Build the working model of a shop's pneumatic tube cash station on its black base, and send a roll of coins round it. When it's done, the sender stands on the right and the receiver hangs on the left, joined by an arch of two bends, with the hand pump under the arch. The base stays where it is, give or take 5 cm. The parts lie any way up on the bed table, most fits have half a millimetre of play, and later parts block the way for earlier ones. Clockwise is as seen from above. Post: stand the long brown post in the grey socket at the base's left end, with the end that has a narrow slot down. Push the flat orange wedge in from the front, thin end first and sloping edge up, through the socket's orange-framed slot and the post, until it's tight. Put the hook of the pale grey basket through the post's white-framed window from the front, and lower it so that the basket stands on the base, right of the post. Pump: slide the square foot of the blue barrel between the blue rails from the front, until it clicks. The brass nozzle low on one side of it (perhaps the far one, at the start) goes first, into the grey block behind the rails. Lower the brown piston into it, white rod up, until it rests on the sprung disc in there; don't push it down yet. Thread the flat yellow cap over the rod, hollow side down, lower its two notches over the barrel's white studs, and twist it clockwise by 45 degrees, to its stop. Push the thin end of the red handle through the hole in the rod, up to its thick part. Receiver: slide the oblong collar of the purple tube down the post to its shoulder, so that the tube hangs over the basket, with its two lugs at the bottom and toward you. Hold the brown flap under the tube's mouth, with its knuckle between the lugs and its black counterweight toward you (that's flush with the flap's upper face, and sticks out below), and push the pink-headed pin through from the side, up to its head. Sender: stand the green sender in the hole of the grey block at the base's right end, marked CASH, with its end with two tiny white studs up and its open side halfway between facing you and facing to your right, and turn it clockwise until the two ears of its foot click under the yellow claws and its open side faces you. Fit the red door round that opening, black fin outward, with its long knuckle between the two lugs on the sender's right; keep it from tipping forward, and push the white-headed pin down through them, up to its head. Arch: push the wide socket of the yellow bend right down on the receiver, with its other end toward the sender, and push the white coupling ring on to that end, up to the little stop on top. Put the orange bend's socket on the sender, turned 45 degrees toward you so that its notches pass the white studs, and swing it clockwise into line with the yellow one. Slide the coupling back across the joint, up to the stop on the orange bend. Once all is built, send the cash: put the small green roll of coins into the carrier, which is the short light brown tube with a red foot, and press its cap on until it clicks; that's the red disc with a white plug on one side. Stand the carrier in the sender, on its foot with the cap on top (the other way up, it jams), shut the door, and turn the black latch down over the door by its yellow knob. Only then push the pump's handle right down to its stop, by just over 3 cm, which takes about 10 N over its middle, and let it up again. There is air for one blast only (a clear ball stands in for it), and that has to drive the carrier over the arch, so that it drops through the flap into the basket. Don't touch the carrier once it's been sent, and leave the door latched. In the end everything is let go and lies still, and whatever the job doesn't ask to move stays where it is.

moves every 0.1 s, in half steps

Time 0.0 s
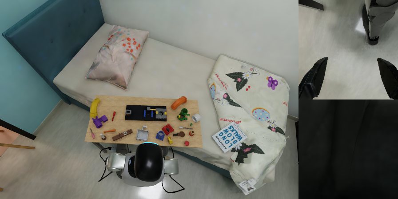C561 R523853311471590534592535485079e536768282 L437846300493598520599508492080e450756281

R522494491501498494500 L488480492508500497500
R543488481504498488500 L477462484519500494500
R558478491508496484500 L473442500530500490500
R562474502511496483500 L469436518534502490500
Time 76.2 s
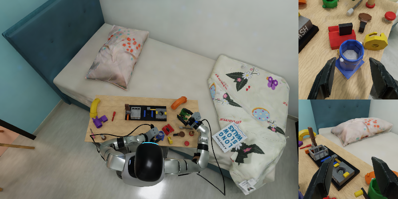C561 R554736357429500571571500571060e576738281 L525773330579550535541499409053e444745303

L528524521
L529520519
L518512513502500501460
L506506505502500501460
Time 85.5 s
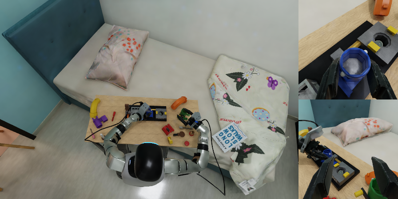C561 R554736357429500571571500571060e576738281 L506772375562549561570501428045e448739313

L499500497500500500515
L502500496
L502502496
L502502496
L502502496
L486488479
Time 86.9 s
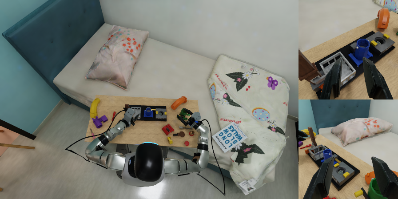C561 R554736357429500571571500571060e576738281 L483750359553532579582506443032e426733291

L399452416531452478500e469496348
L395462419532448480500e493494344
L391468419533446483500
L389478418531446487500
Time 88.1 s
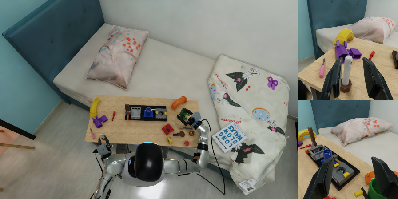C561 R554736357429500571571500571060e576738281 L429762323462495592592495538032e444740244

L496586471484488505500
L502552479487494503500
L504528482491500500500
L504514487494502499500
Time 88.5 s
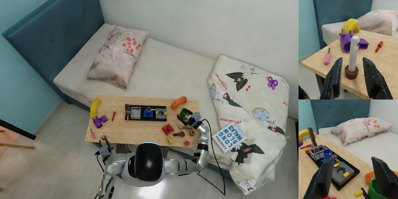C561 R554736357429500571571500571060e576738281 L428770321458497591591498542032e447744246

L506512487494502499500
L506512487495502497500
L508510488495502497500
L506510487495502497500
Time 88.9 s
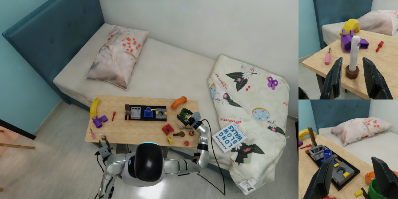C561 R554736357429500571571500571060e576738281 L427770321458497591591498542032e447744246

L507510490495502497500
L507510490495502497500
L506510487495500497500
L506510487493500496500
L508510488493502496500
L508512488492502498500
L506514487492502498500
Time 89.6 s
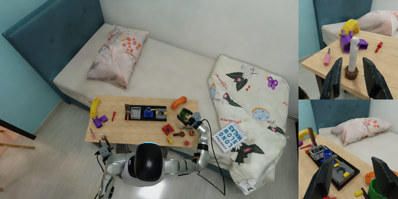C561 R554736357429500571571500571060e576738281 L428769321458497591591498542032e447744246

L506514487492502498500
L503512499492498498500
L498512513492494498500
L496510521494492499500
L496512522494492499500
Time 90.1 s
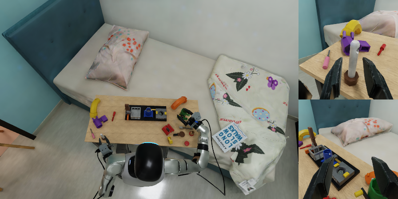C561 R554736357429500571571500571060e576738281 L426769325454497589589498546032e447745248

L500512509491494500500
L504512497492498498500
L506512492494500499500
L505512489495502497500
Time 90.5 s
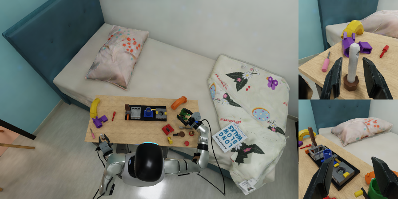C561 R554736357429500571571500571060e576738281 L426769327452497588588499548032e447746250

L507512490494502499500
L507512490495502497500
L508512488495502497500
L508512488495502497500
L507510490495502497500
L507512490495502497500
L507512490495502497500
L508512488495502497500
L508510488495502497500
L507510490495502497500
L507510490495502497500
L507512490495502497500
L507512490495502497500
L510516485491502496500
L514520480487502496500
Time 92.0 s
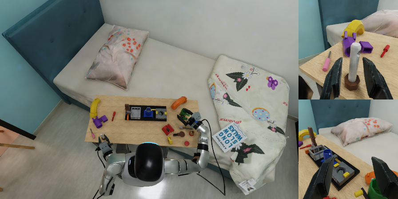C561 R554736357429500571571500571060e576738281 L426770326452498588588500548032e447746250

L516518481489502495500
L513516487491502496500
L513514488493504496500
L510512489493504496500
L510512489492502498500
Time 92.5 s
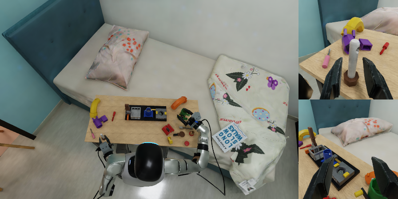C561 R554736357429500571571500571060e576738281 L426770326452500588588500548032e447746249

L508512488493502496500
L509514487493502496500
L509514487495502497500
L508514488495502497500
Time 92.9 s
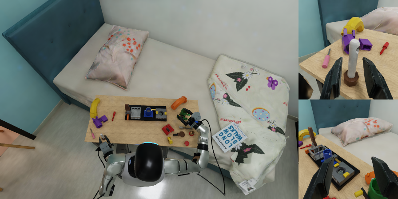C561 R554736357429500571571500571060e576738281 L426770326452500588588500548032e447746249

L508512488495502497500
L510510489495502497500
L510510489495502497500
L510510489495502497500
L510512489495504497500
L510512489495504497500
L504512500495502497500
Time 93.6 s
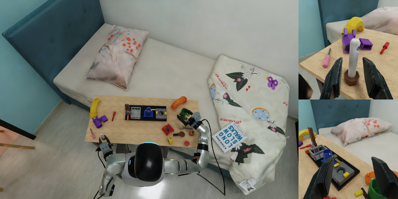C561 R554736357429500571571500571060e576738281 L426770326452500588588500548032e447746249

L498510508495502497500
L493512514492502498500
L490514515492502498500
L495514506493502496468
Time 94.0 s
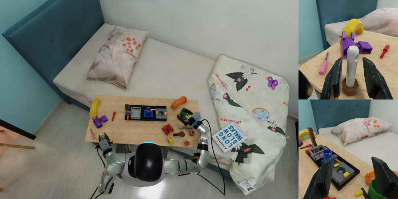C561 R554736357429500571571500571060e576738281 L425770330453499588588500547024e446747252

L500516496493500496468
L504516488492500498483
L505514489492502498487
L505514489492502498487
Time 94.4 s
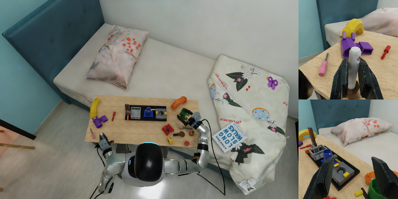C561 R554736357429500571571500571060e576738281 L424770331453500588588500547014e445747252

L505514489493502496487
L505514489493502496490
L505514489493502496490
L505514489492502498490
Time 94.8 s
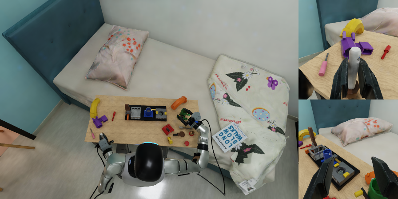C561 R554736357429500571571500571060e576738281 L424770331453500588588500547014e445747252

L505514489494502499490
L505514489494502499490
L505514489494500499490
L506514487493500496490
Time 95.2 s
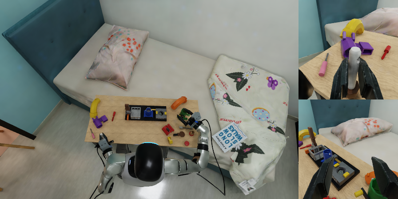C561 R554736357429500571571500571060e576738281 L424770331453499588588500547014e445747252

L508514488493502496490
L507514490492502498490
L505514489492502498490
L505516489492502498490
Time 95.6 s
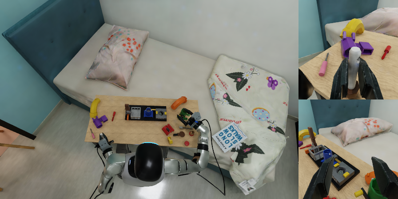C561 R554736357429500571571500571060e576738281 L424770331453500588588500547014e445747252

L507514490493502496490
L506514487493502496490
L504494491496502498490
L503474495
L513456502502508505490
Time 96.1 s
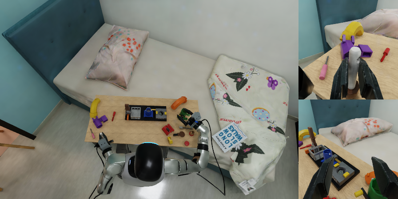C561 R554736357429500571571500571060e576738281 L424768331453499588588500547014e444746251

L521452508504512509490
L548460524506526514490
L574466535506538519490
L609474550501552516490
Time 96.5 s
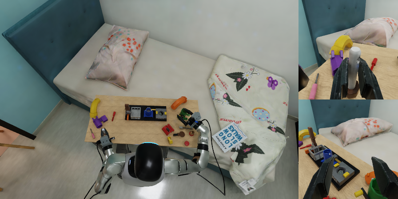C561 R554736357429500571571500571060e576738281 L431758337467489594594506533014e441745253

L635476561496562513490
L648478567491566509490
L649480563487566507490
L648484562484564505490
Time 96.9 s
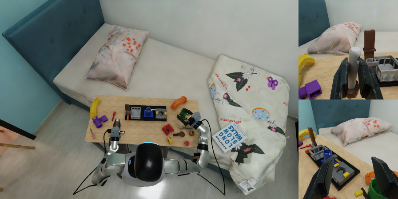C561 R554736357429500571571500571060e576738281 L456750351507487599599514495014e436747264

L644486561482562504490
L645488559482562504490e501514597
L643492558479562505490e514510606
L643496558479562503490
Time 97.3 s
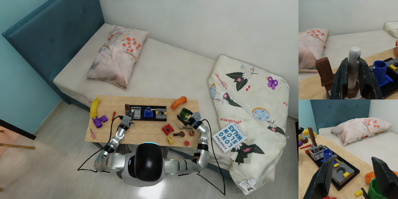C561 R554736357429500571571500571060e576738281 L482742364544492589589517458014e437749284

L640500559476560504490
L626508552474554494490
L612514545470546488490
L574538526474530485490
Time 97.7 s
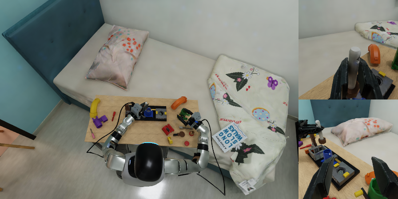C561 R554736357429500571571500571060e576738281 L504740374569498573572508431014e445747302

L541554512480516490490
L516544499489508495490
L512518495496506498490
L511504492
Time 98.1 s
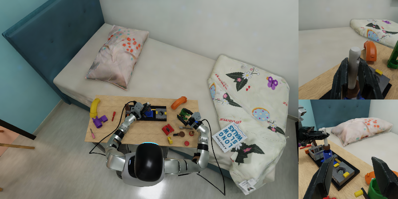C561 R554736357429500571571500571060e576738281 L506746376571500571571501429014e449747304

L512500490
L512500490
L512500490
L511500492
L511500492
L508500493
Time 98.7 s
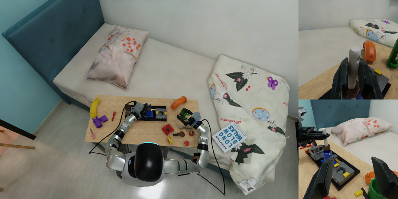C561 R554736357429500571571500571060e576738281 L507746376571500570570501429014e449747304

L508500493
L507500495
L507500495
L505500494
L505500494
L507500495
L505500494
L505500494
L505500494
L505500494
L505500494
L504502493499502497490
L503506495
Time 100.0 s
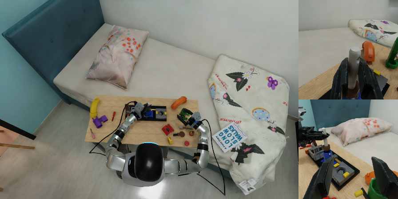C561 R554736357429500571571500571060e576738281 L507746375572500570570501428014e449747304

L503508495
L502510496
L502514496
L502514496
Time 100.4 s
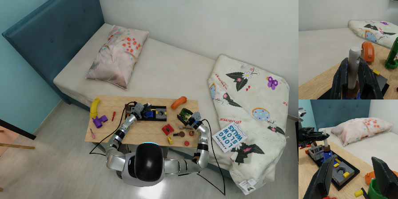C561 R554736357429500571571500571060e576738281 L507746375572499569569500428014e449748304

L502514496
L502512496
L502510496
L502508496
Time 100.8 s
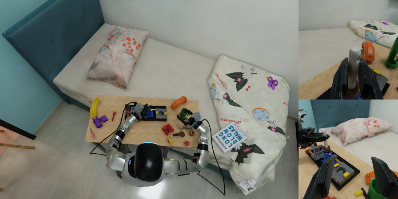C561 R554736357429500571571500571060e576738281 L507747375572499570570500428014e450748304

L502506496
L503506495
L503506495
L503506495
L503504495
L503504495
L504504496
L504504497
L502504496
L502504496
L503504495
L502504496
L502502496
L502502496
L504502497
L504502497
L502504496
L502502496
L502502496
L502502496
L502502496
L504502497
L502504496
L502504496
L501504498
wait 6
L501504498
L501506498
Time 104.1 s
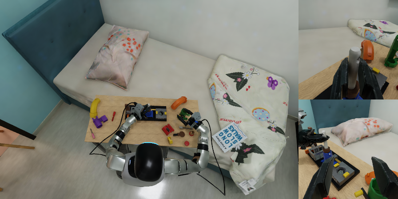C561 R554736357429500571571500571060e576738281 L507748375572499569569499428014e450748304

L500506500
L502508501
L501512498
L501510498
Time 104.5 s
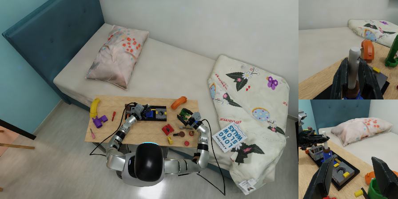C561 R554736357429500571571500571060e576738281 L507749375572499569569499428014e450748303

L501512498
L500516500
L500516500
L501516498496500504490
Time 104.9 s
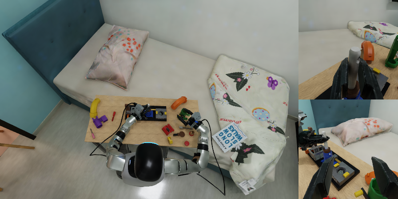C561 R554736357429500571571500571060e576738281 L507749375572496569569500428014e450748303

L503516499494500504490
L503514499494500504490
L501514498494500504490
L501514498494500504490
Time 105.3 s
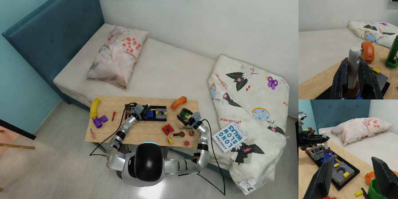C561 R554736357429500571571500571060e576738281 L507749375572497569569500428014e450748303

L501514498494500504490
L501514498496500504490
L501516498
L501516498
L501514498
L500514500
L500516500
L500512500
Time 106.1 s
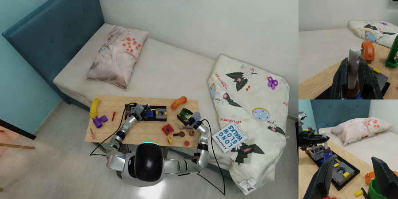C561 R554736357429500571571500571060e576738281 L507749375572497569569500428014e450748303

L500508500
L500504500
L500500500
hold
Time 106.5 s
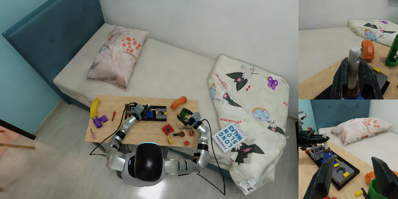C561 R554736357429500571571500571060e576738281 L507749375572499569569500428014e450748303

hold
L500504500
L499504502
L497504501
L497506501
L497508501
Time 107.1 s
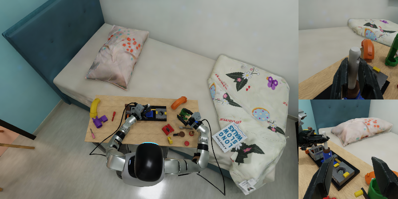C561 R554736357429500571571500571060e576738281 L507749375572499569569500428014e450748303

L496508503
L497508501
L499510502
L500510500
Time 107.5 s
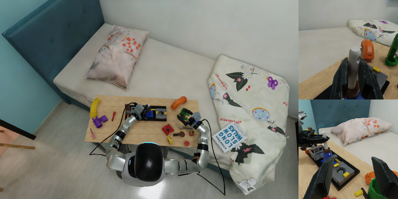C561 R554736357429500571571500571060e576738281 L507749375573499569569501427014e450748303

L500512500496500503490
L500514500
L500518500
L500518500
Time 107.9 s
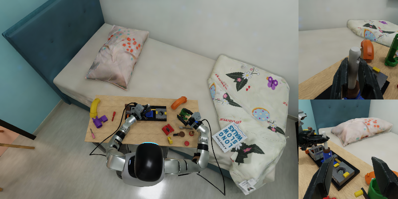C561 R554736357429500571571500571060e576738281 L507749375573498568568501427014e450748303

L500518500
L500516500
L500516500
L500516500
L500518500
L500516500
L500516500
L500516500
L500516500
L500516500
L500516500
L500516500
L500510500
L500504500
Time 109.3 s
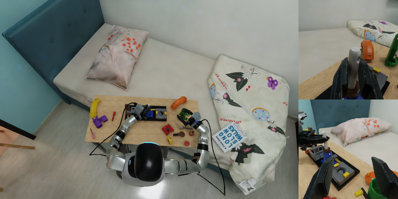C561 R554736357429500571571500571060e576738281 L507749375573498568568501427014e450748303

L500498500497498501490
L500494500
L498488499
L498482499
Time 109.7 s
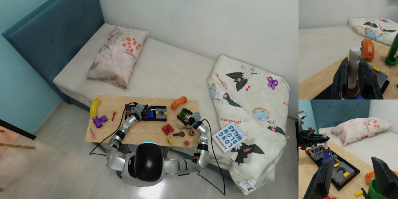C561 R554736357429500571571500571060e576738281 L507749375572501569569501428014e450748304

L497484501
L499488502
L499488502
L499488502
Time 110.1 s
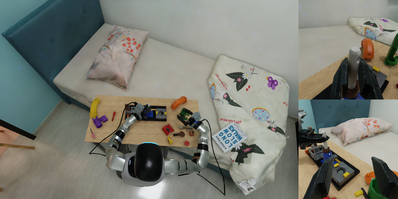C561 R554736357429500571571500571060e576738281 L507748375572502569569500428014e449748304

L499488502
L499490502
L499490502
L499488502
L499488502
L499488502
L499490502
L499490502
L499490502
L499490502
L499490502
L499490502
L500492500
L500496500
L500500500
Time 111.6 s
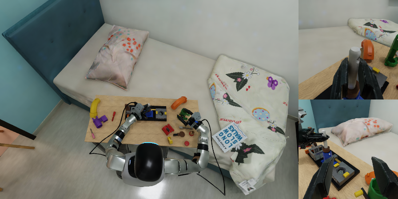C561 R554736357429500571571500571060e576738281 L507748375572500569569500428014e449748304

L500504500
L502504501
hold
hold
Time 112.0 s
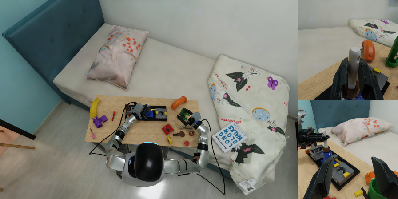C561 R554736357429500571571500571060e576738281 L507748375572500570570500428014e449748304

hold
hold
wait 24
L499502502501502498490
L498502504
